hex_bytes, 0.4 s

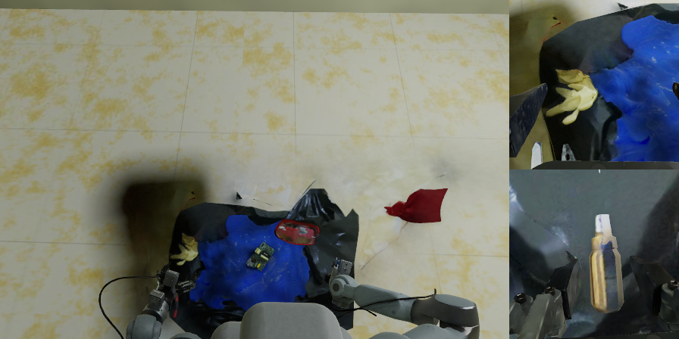R 311 1550 220, 8 96 25, 96 0 -30, 47. L -289 1347 235, 22 61 76, 95 2 -30, 101. Camera 1570, -1 90 43, 100 2 0

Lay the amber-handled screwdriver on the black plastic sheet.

85C7FD6868008008006AE800800800800800800000
